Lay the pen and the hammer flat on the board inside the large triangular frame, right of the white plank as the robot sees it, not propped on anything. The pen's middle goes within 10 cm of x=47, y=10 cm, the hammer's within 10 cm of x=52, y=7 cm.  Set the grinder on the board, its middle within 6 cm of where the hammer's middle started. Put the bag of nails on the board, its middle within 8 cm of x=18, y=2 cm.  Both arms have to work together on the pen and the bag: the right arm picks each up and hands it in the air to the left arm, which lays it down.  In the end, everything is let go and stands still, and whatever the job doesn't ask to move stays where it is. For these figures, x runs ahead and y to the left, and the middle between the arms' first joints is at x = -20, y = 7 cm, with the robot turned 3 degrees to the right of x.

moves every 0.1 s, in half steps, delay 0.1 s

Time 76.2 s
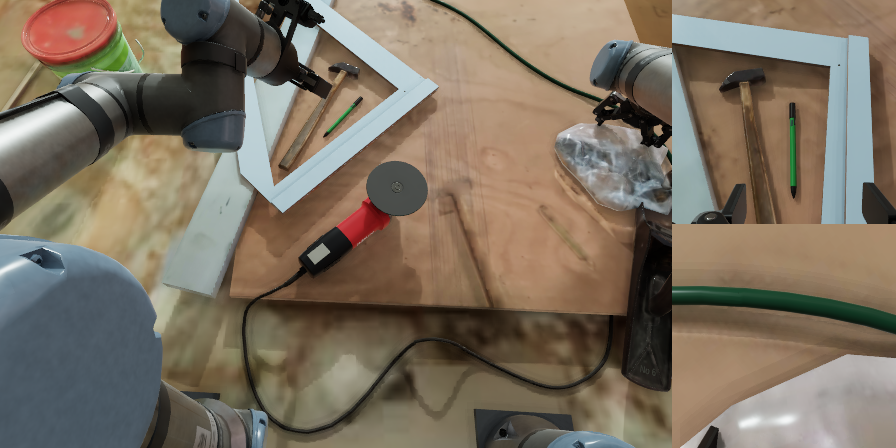C564 R655691391500600500575500434087 L486641391536582545579500438074

R468496472
R468498472
R466498470
R464498468
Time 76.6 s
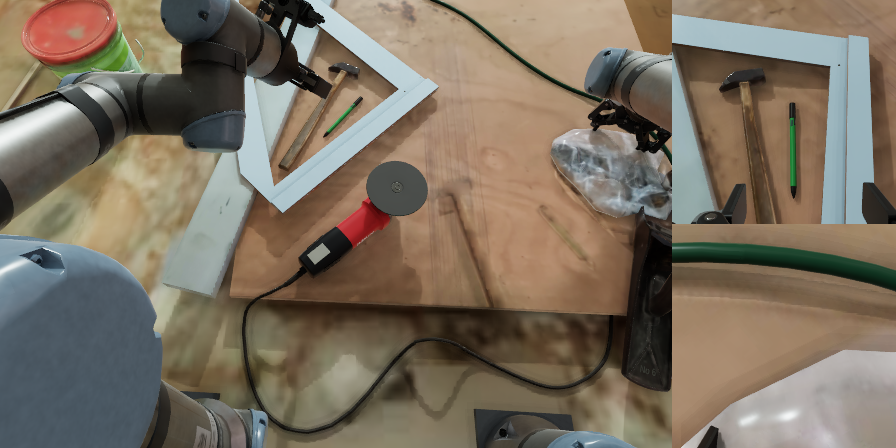C564 R651691388500600500575500434087 L486641391536582545579500438074

R462498466
R462496466
R466496470
R466496468
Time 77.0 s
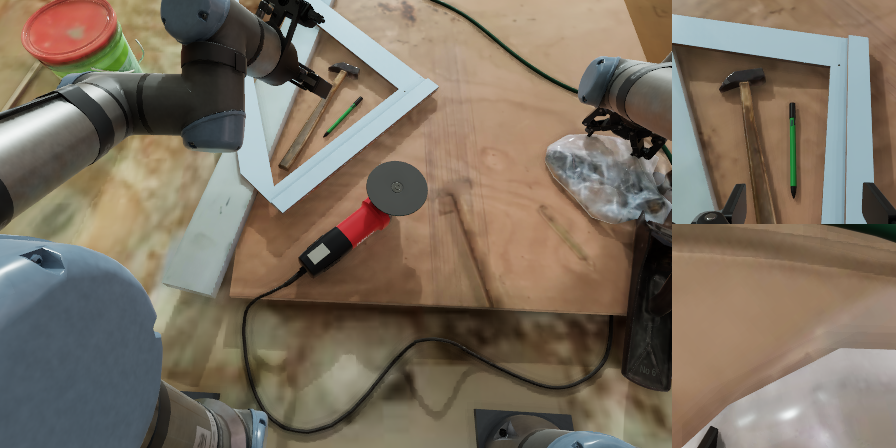C564 R647691384500600500575500434087 L486641391536582545579500438074

R466496468
R464498466
R464498466
R464498464
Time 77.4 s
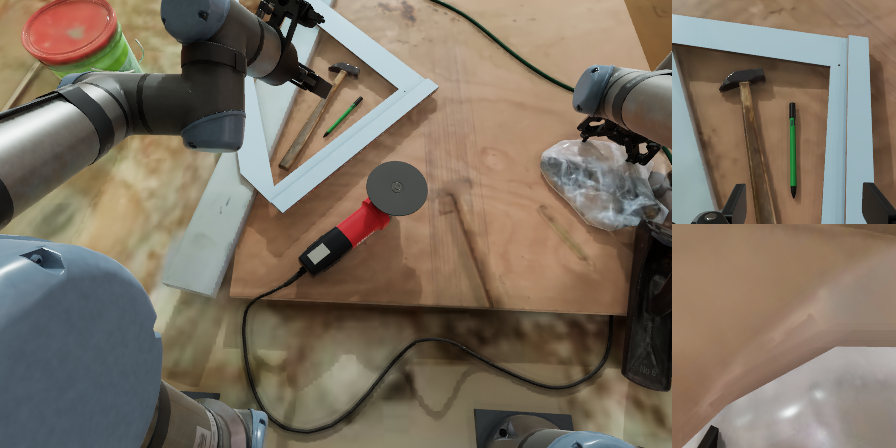C564 R643690380500600500575500434087 L486641391536582545579500438074

R462498464
R466498468
R468498468
R468498468
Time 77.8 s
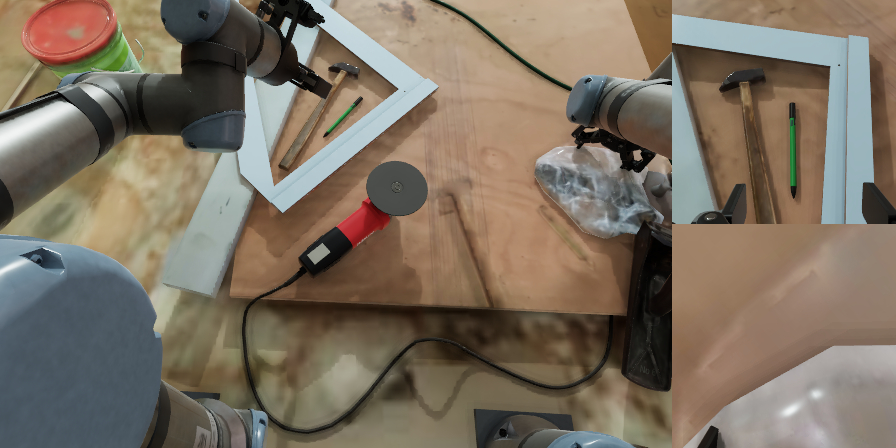C564 R639691376500600500575500434087 L486641391536582545579500438074

R466498466
R466498464
R464496462
R464498462
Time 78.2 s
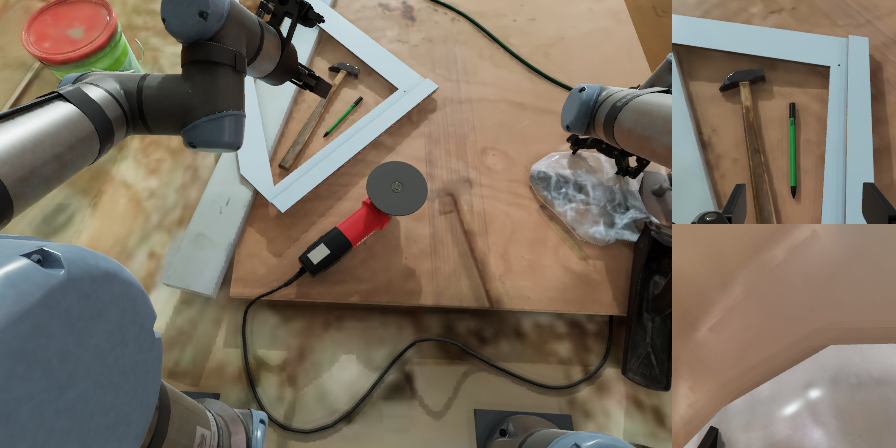C564 R635691372500600500575500434087 L486641391536582545579500438074

R468498466
R468498466
R468498466
R468498464
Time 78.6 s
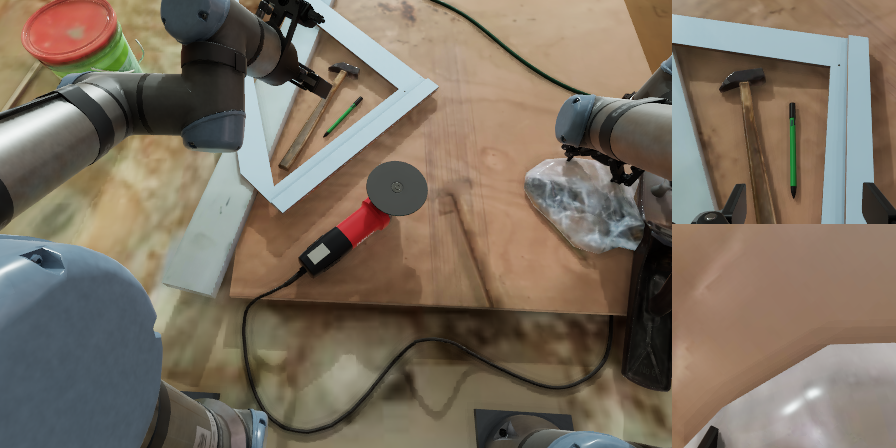C564 R632690368500600500575500434087 L486641391536582545579500438074

R466498464
R466498462
R466498462
R470498466
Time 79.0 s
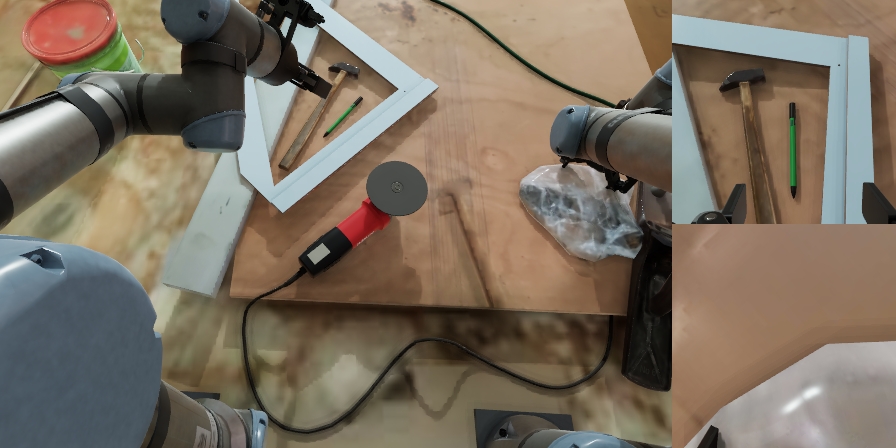C564 R628690363500600500575500434087 L486641391536582545579500438074

R470498466
R470498464500498500500
R468498462
R468498460
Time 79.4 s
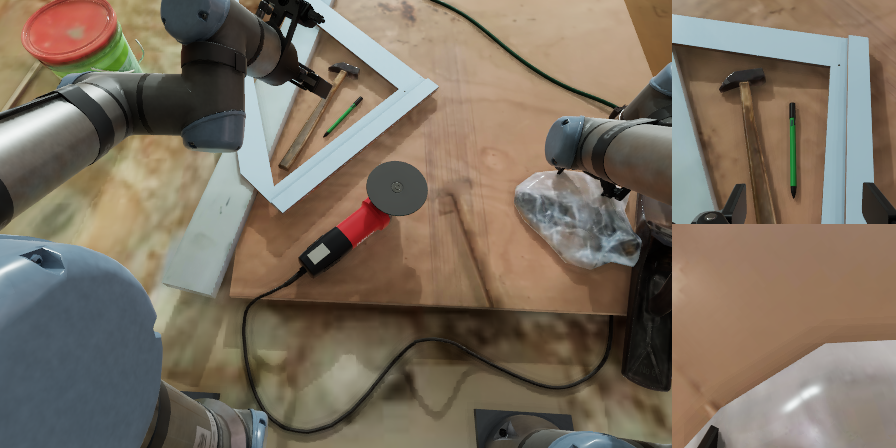C564 R625690359500600500575500434087 L486641391536582545579500438074

R468498460
R468498460
R472498466
R472498464
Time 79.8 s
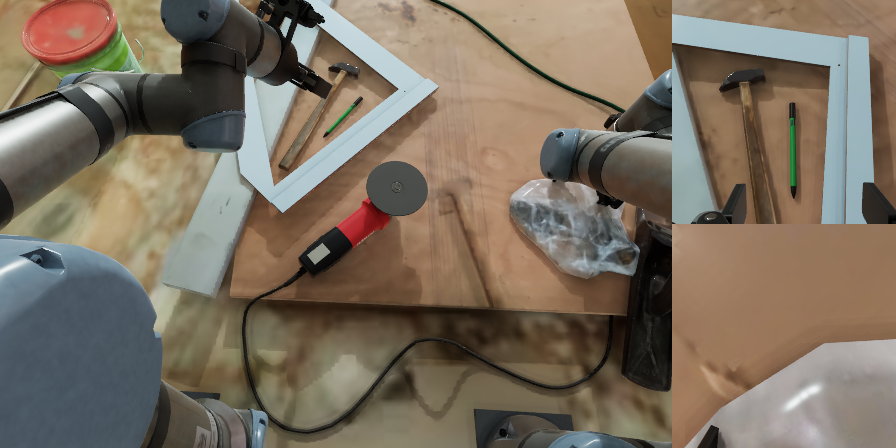C564 R621690355500600500576500435087 L486641391536582545579500438074

R470498464
R470498462
R468498460
R468498460
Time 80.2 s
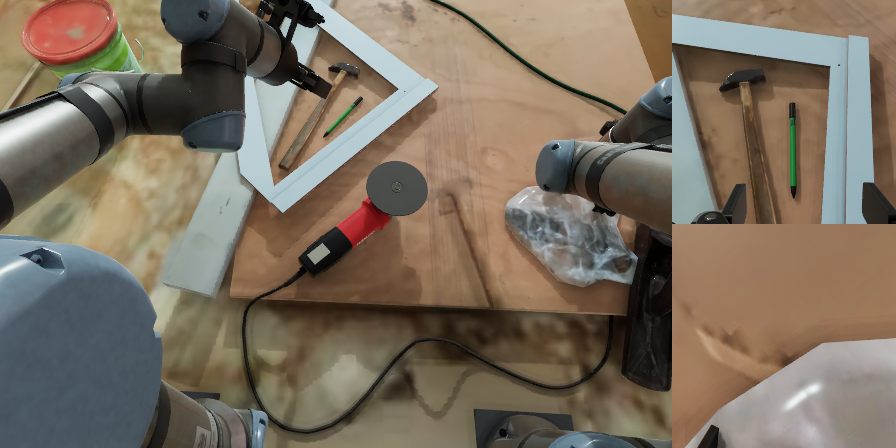C564 R618690350500600500576500435087 L486641391536582545579500438074

R469498458
R472498464
R474498464
R474498462
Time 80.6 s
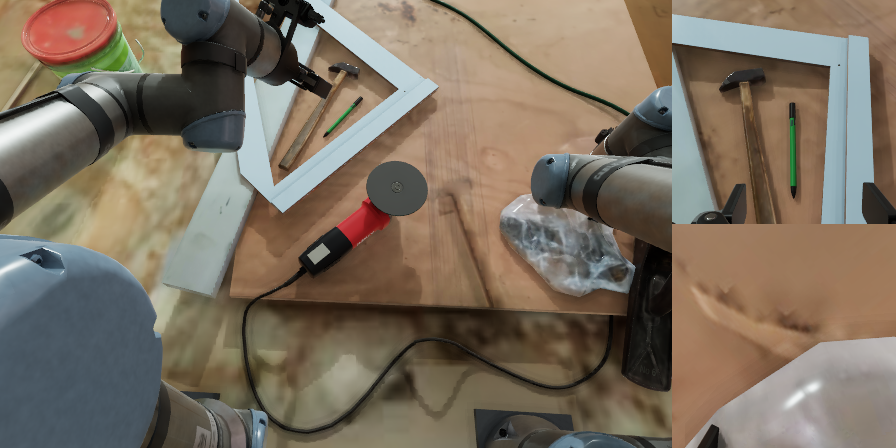C564 R614690346500600500576500435087 L486641391536582545579499438074

R472498460
R472500458
R470500458
R470500458
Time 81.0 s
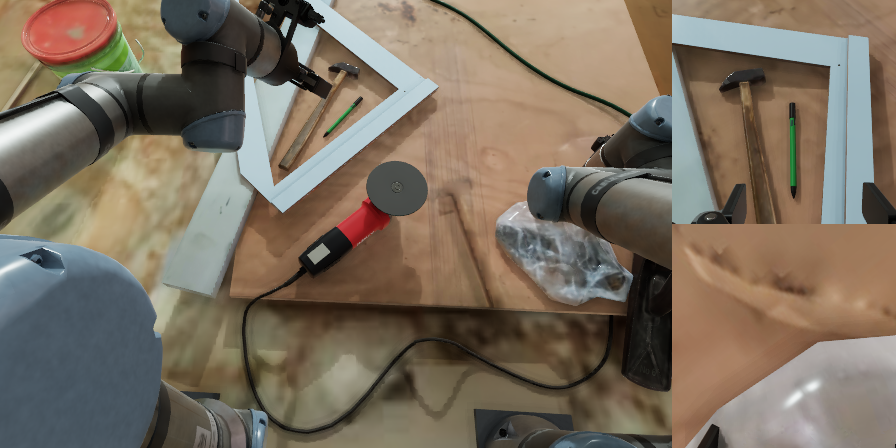C564 R611690341500600500576500435087 L486641391536582545579499438074

R474500462
R474498462
R474498462
R474498460
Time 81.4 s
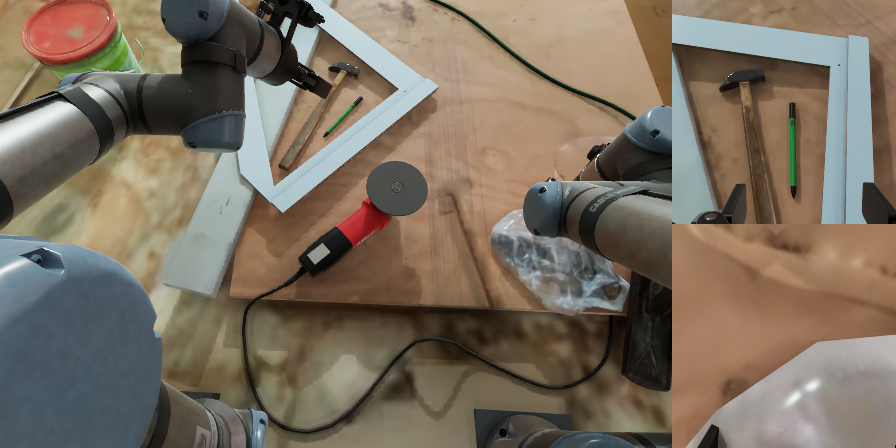C564 R608690337500600500576500435087 L486641391536582545579499438074

R472498458
R473500456
R473500456
R476500462
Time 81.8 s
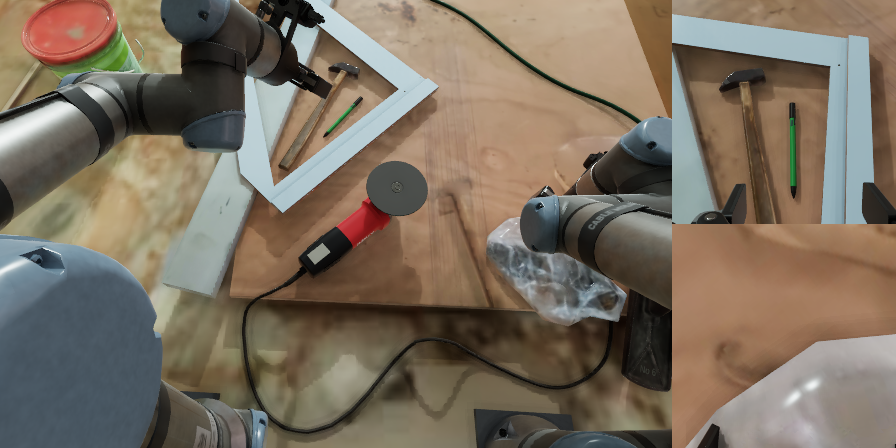C564 R605690332500600500576500435087 L486641391536582545579499438074

R476500462
R476500460
R474498458
R475498456
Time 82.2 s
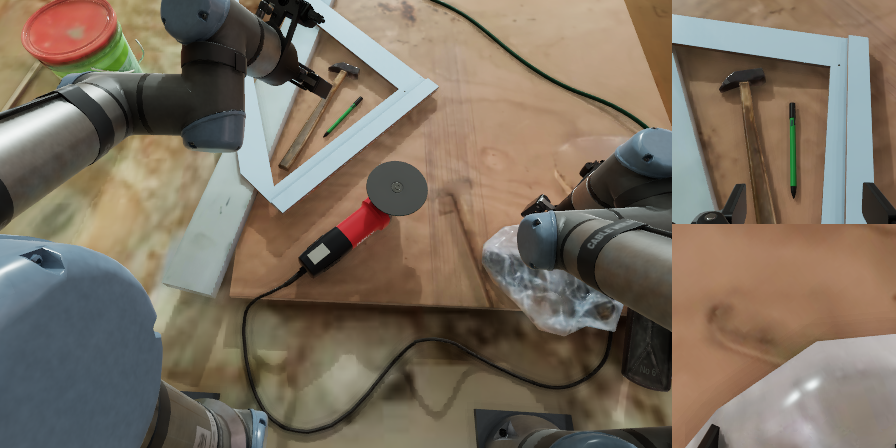C564 R603690327500600500576500435087 L486641391536582545579499438074

R475498456
R475500456
R478500463
R478500463
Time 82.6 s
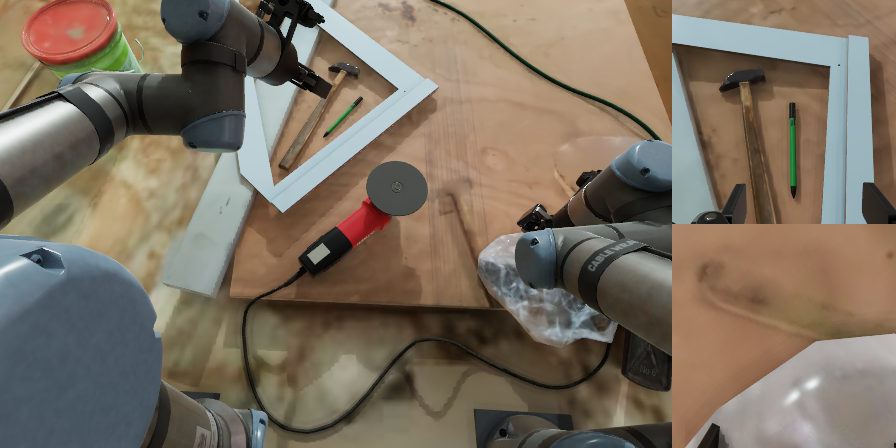C564 R600690322500600500576500435087 L486641391536582545579499438074

R478500463
R478500461
R486484473
R495468486
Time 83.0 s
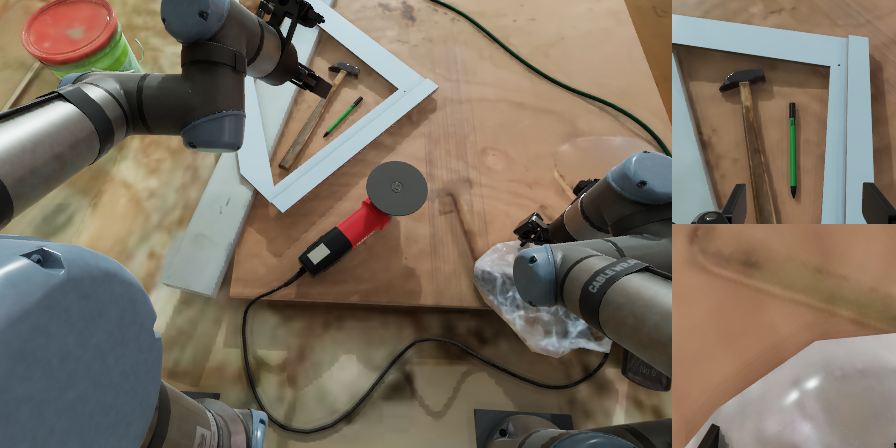C564 R597690318500600500576500435087 L486641391536582545579499438074

R494430492
R492396494
R471370478
R448358459
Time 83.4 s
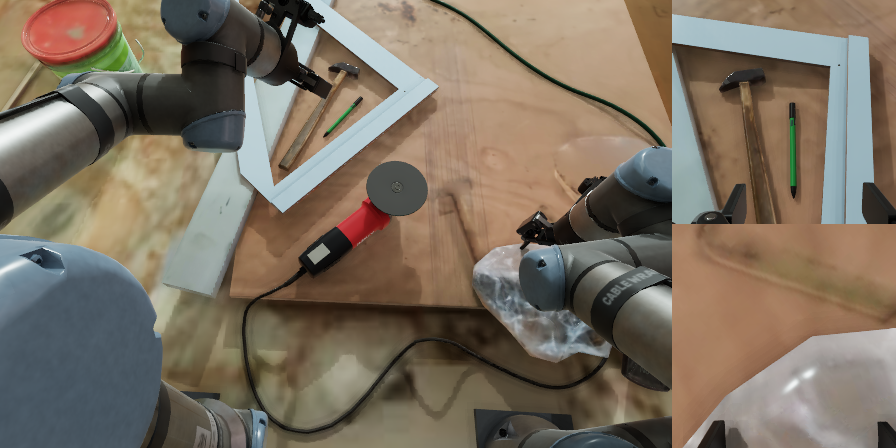C564 R596683317500600500576500435087 L486641391536582545579499438074

R433356444
R424360433
R432382440
R443402446
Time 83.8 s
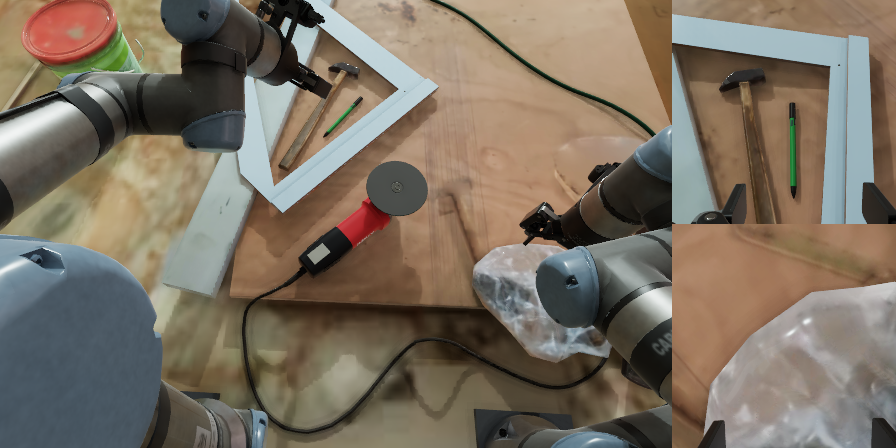C564 R589666311500600500576500435087 L486641391536582545579499438074

R462434464
R477460477
R487478487
R494488494
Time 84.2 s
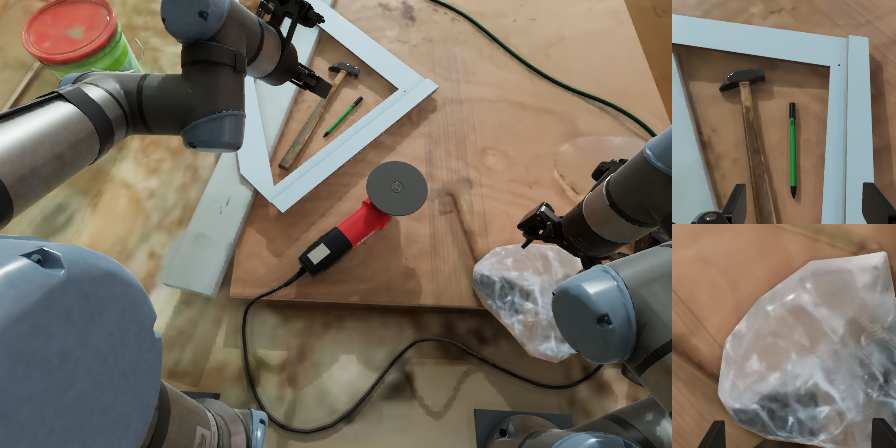C564 R584657306500600500576500435087 L486641391536582545579499438074

R496494496
R498496498
hold
hold
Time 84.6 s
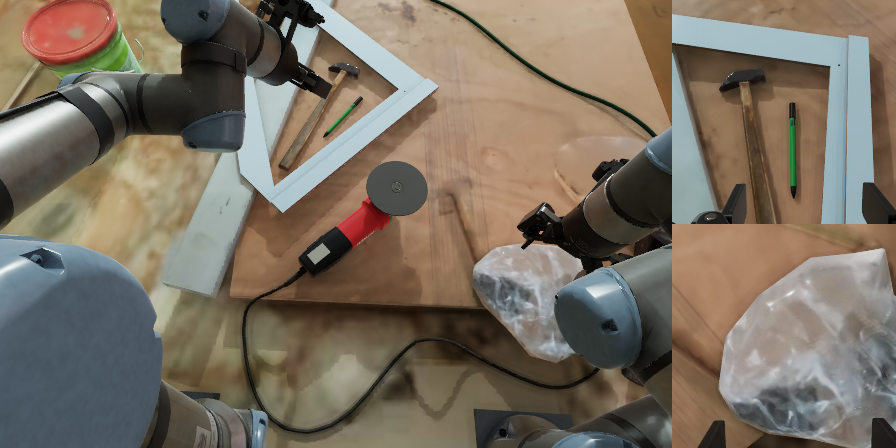C564 R583656306500600500576500435087 L486641391536582545579499438074

hold
R496504498498498498500
R485520491489492491500
R469542482477486483500
R452568467464476470500
R441586452455466455500
R436596438448458439500
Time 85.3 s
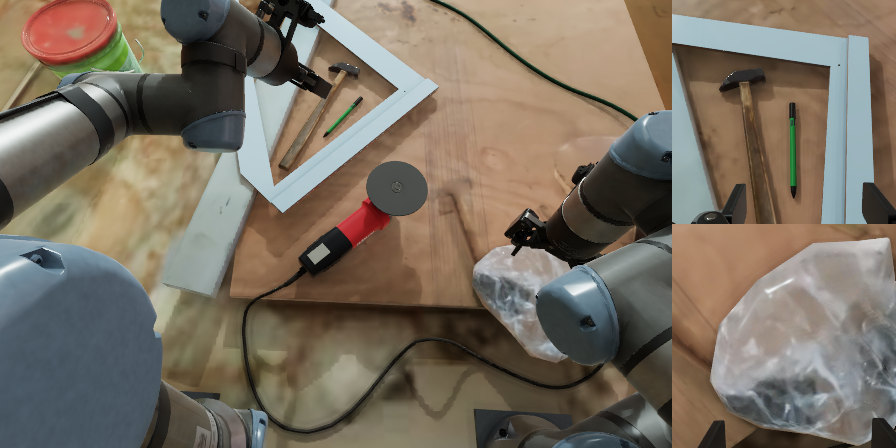C564 R580660304506599492579490439087 L486641391536582545579499438074

R438596430447448423500
R446586427449440411500
R456570429458434401500
R464550438466428396500
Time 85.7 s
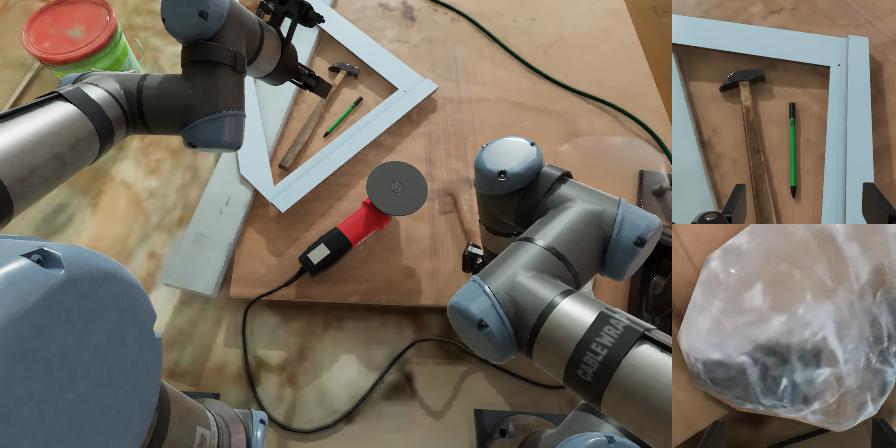C564 R572672296537589475581455462087 L486641391536582545579499438074

R471530450478426396500
R472512464488426401500
R473498478497432412500
R477492489502440428500
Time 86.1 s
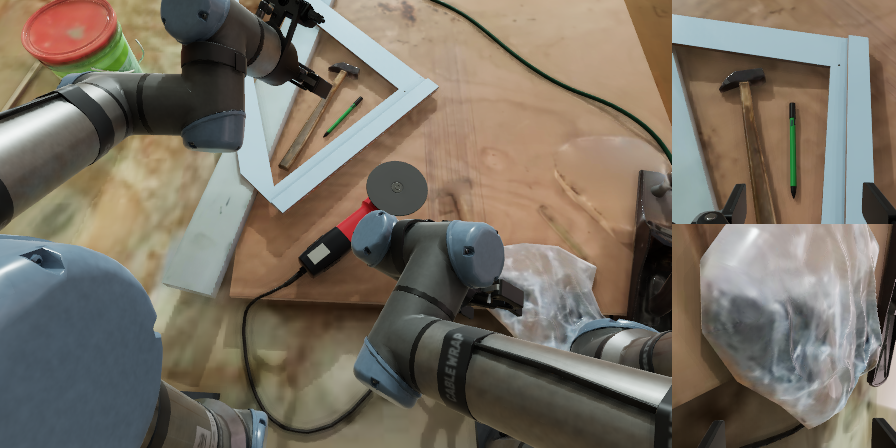C564 R568677289577562483561421491087 L486641391536582545579499438074

R480490495503454446500
R486492499502470466500
R492494500501482480500
R496498500501492490500
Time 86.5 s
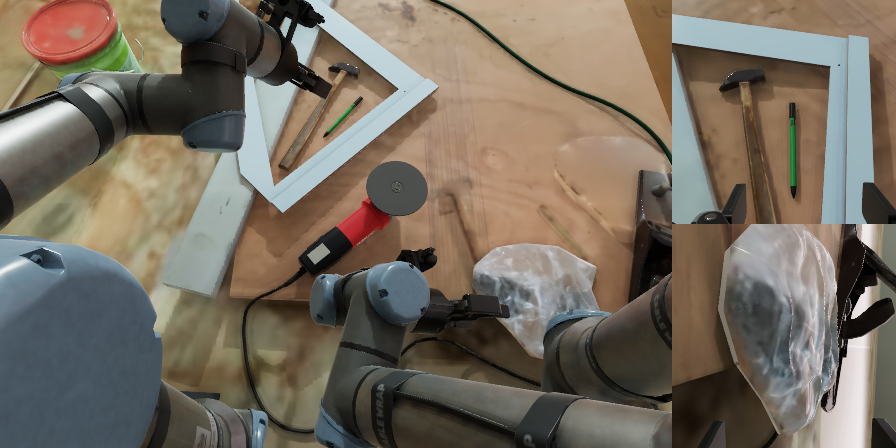C564 R565676288591541501541409501087 L486641391536582545579499438074

R498498500500496494500
hold
hold
hold
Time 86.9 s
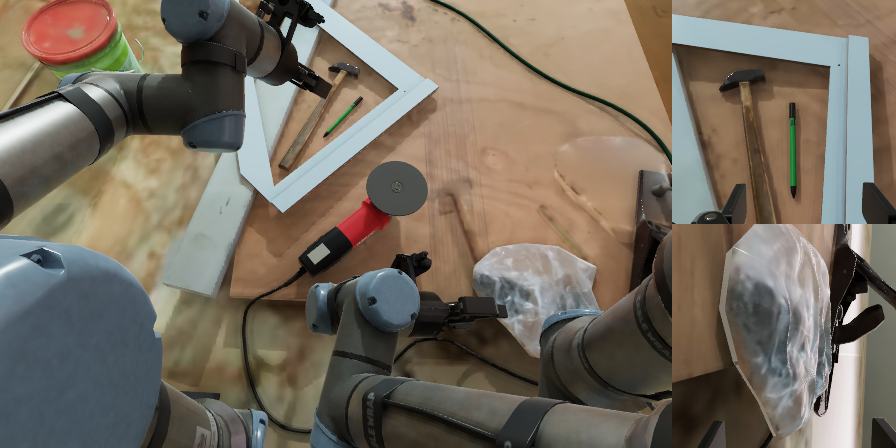C564 R565676288593538503538407502087 L486641391536582545579499438074

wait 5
R504512500500500500493
R510524501500500502493
R510528501500500502493
R518534501500500500479
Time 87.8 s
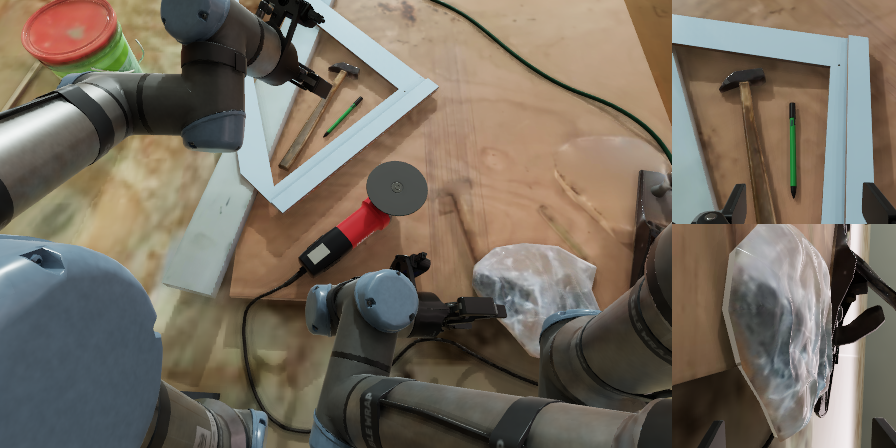C564 R565677288593537504537407502085 L486641391536582545579499438074

R522536501500500500483
R526538500500500500486
R528540500500500500486
R530540500500500500494
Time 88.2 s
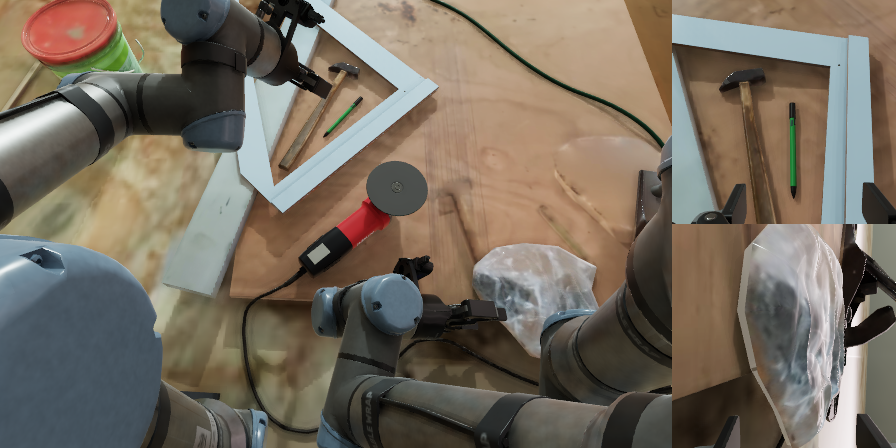C564 R567681288593537504537407501069 L486641391536582545579499438074

R524532499
R530522500
R536514500
R542508503
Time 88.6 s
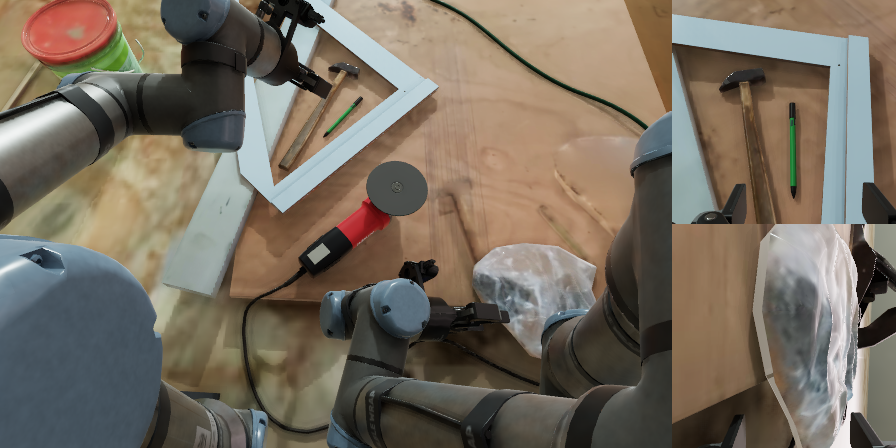C564 R570685288593538504537407501066 L486641391536582545579499438074

R542504503
R544502503
R546502501
R548500501
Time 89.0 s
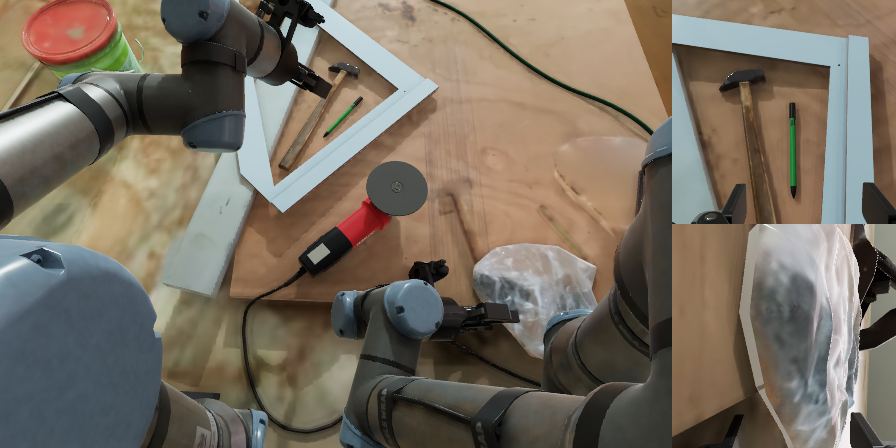C564 R575686288593537504537407501066 L486641391536582545579499438074

R544500501
R546500501
R546500501
R542500501
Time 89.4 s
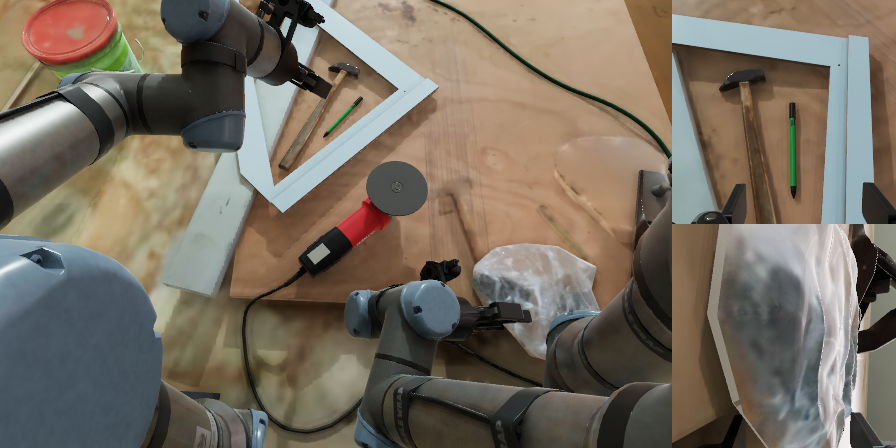C564 R581686288593537504537407501066 L486641391536582545579499438074

R530498500500500500480
R520494499500500500480
R512490501500500500460
R506488500500500500460
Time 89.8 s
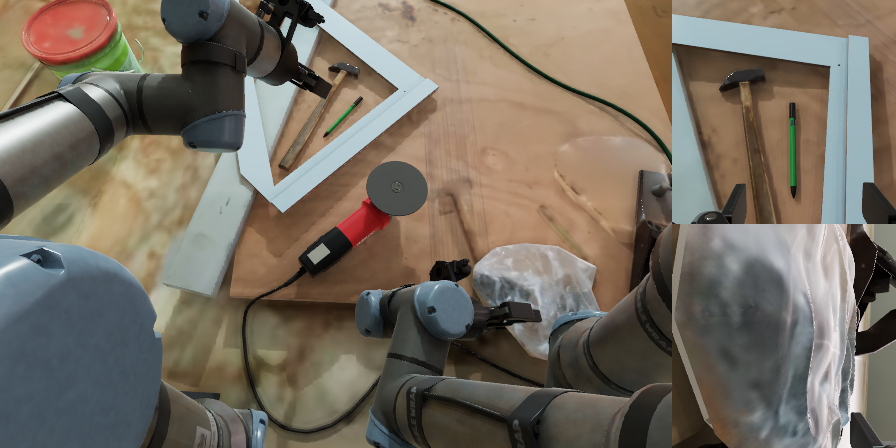C564 R584685288593537504537407501062 L486641391536582545579499438074

R504486500500500500460
R504486500500502500462
R502490500500502500461
R500492500500502500469
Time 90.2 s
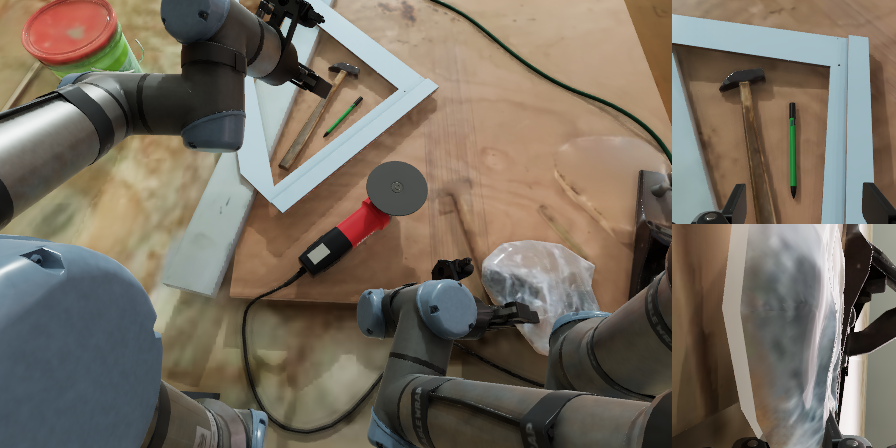C564 R585684289593537504537407501031 L486641391536582545579499438074

R500496500500500502470
R500498500500500502471
R500498500500500502471
hold
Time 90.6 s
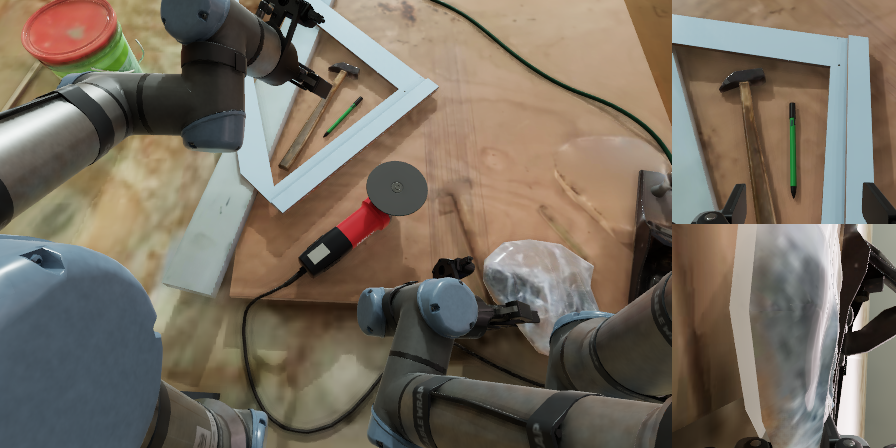C564 R585683289593537504537407501029 L486641391536582545579499438074

hold
hold
hold
R500486498
R500472498
